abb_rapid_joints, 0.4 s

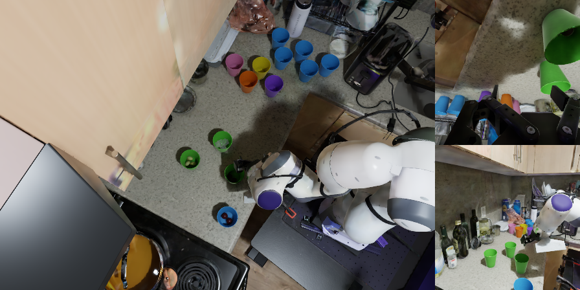R joints 5 -8 12 -163 -77 149 132, 382 45 139, 39 -42 -82, 73 69 -1, 87. Camera 285 389 1424, 17 -22 -96, -79 -61 0
MoveAbsJ [5.4,-8.1,11.6,-162.8,-76.6,148.6,132.2], vmax, fine, tool0;
g_MoveTo 87.2;

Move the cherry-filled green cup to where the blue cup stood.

MoveAbsJ [10.7,-5.0,17.5,-159.6,-71.9,145.6,135.3], vmax, fine, tool0;
g_MoveTo 87.6;
